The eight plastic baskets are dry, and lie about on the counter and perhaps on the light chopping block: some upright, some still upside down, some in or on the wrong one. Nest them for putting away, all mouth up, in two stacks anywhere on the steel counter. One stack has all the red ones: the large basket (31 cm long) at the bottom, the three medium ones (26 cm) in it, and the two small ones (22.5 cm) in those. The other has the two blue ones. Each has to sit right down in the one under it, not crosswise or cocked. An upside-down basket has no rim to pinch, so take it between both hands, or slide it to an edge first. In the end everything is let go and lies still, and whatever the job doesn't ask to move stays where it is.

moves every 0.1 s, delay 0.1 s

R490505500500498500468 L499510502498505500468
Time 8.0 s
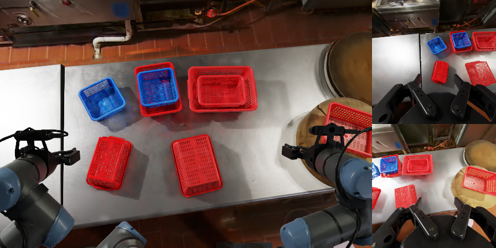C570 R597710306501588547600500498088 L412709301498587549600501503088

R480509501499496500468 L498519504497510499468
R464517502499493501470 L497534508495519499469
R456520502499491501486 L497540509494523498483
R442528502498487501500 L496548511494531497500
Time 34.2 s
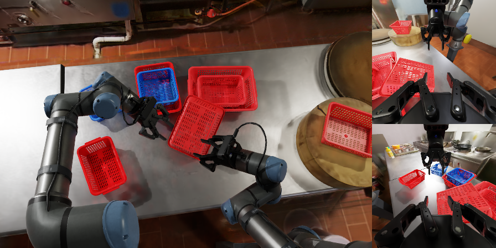C570 R520756317425555538546500589056 L494756330573557462454500411056

R499500500 L500500500
R498499501 L501500499
R498499501
hold
hold
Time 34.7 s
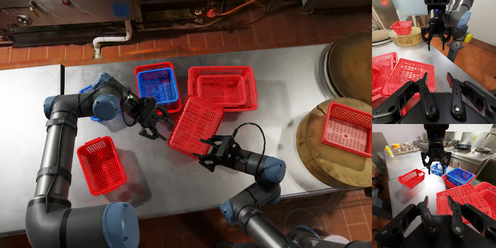C570 R520756317425555538546500589056 L494756330573557463455500411056

hold
R507502506502500498466 L502503508503500499466
R514505512504500496466 L504506517506499499466
R526511523508500490468 L507512530512498498467
R531514528511500487484 L508515538516496498481
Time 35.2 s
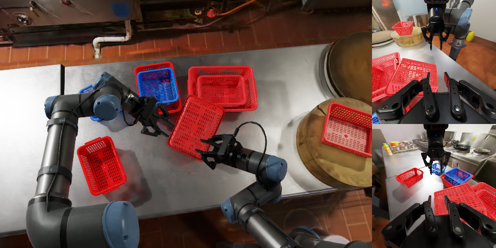C570 R524758321428556541545494589023 L495758336574559468456507411026

R536519533513500483500 L509520542520496498500
R537522533514500482500 L509523543521496498500
R533523530512500483500 L509523538519497499500
R529521525510499485500 L507522533516497499500
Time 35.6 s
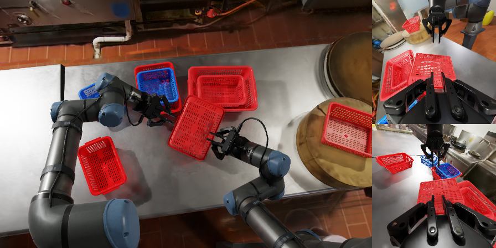C570 R537765333441563551541469586022 L498765351576563488460531414022

R521516519506499490500 L505518524510498500500
R517513515504500493500 L504516519507498500500
R509507508502500497500 L503509510503499500500
R504503503 L501504504
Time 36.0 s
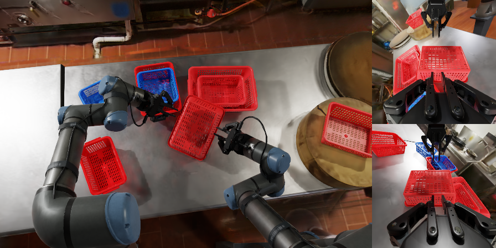C570 R543771339447565554537460584022 L500770359576564497462540417022

hold
hold
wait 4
R500508500 L500509500
R499515501 L501517500
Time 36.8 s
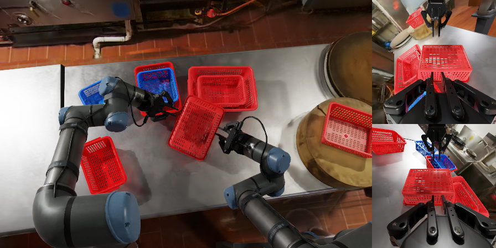C570 R543771339447565555537460584022 L500771359577564496462540417022

R499527500 L502528500
R499532500 L502532500
R499535499 L502534500
R499533500499501499500 L502532500
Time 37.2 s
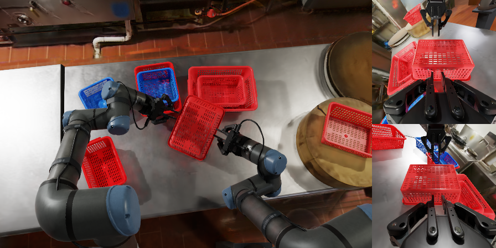C570 R542781339447565555537460584022 L500782359577564497462540417022

R498528500 L503528499
R497525501 L504524498
R495517502 L505517498
R494513502 L507512497
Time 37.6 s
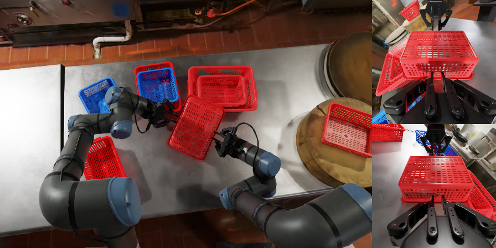C570 R541790340448565555537460584022 L501791358577564497462540417022

R496506501 L505506498
R498503501 L503502499
R499501500
hold
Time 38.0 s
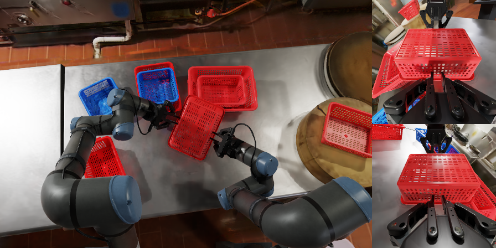C570 R541791340448566555537460584022 L502792358576564497463540416022

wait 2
L502500499
R498501500 L502500499
R498496497 L503495495
R499490493 L504490491
R496490488 L502489486
R494494486 L500492485
R492498485 L497496483
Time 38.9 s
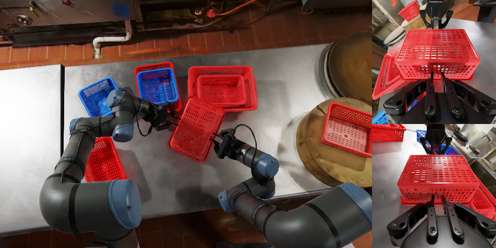C570 R540789337448566555538460584022 L502790354576564497463540416022

R491496485 L497496483
R493496489 L499497488
R493497490 L499497488
R493498488 L498498487
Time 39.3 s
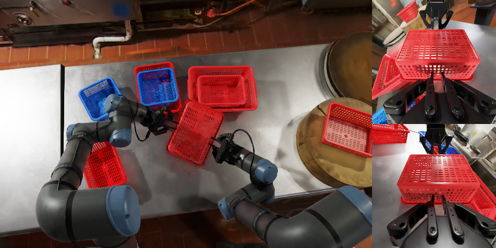C570 R539788333448566555538460584022 L500789350576565497463540416022

R491498485 L496497483
R490497484 L496498483
R491498486 L497498485
R491499486499499502500 L496499485498501500500
